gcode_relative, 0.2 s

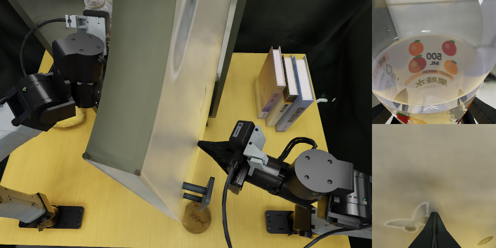R 114 -73 433, 44 89 -15, 90 -44 0, 0. L 366 144 433, 96 -4 -28, -5 -100 -2, 59. Camera -29 -41 855, 41 1 -91, 2 -100 0

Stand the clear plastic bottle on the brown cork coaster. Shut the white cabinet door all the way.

T2 G91 G1 X-7.1 Y5.4 Z0.1 A0.0 B-0.1 C1.3 S54.8
